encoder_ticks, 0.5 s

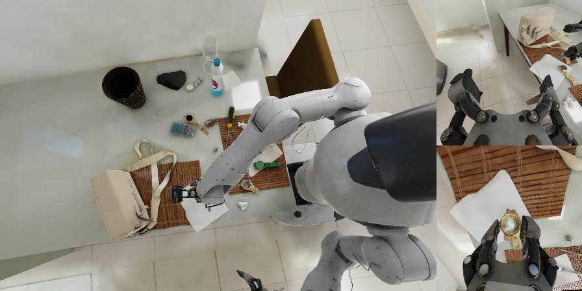R joints 28 -101 -59 -59 88 37 24, 567 -18 82, 36 -3 -93, -9 -100 0, 43. L joints 83 -84 -122 -128 51 -32 -63, 456 339 248, 93 -26 -27, -27 -96 -1, 121. Camera 459 14 1021, -2 -24 -97, -99 13 -1
2363,894,1373,1380,3052,2474,2325,43,2992,1089,658,595,2630,1678,1327,121

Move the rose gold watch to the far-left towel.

2183,845,1371,1612,2922,2439,2406,23,2992,1089,658,595,2630,1678,1327,121
